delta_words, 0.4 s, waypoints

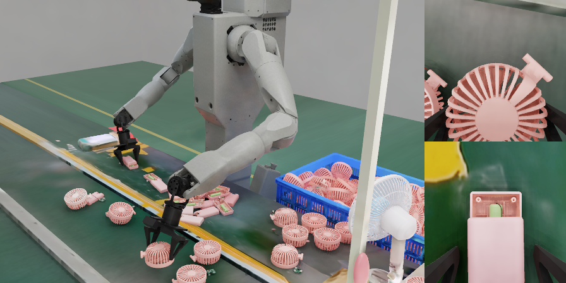R -404 880 2120, 21 89 -40, -87 -1 -50, 73. L -159 818 1247, -29 87 -39, -81 -1 59, 85. Base. Head 21 62. Camera 895, 0 34 94, 100 0 0

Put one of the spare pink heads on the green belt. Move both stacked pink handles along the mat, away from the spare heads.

R right 0 tipaway 0 open 1 L left 36 down 32 near 25 ccw 2 close 41 B500500500
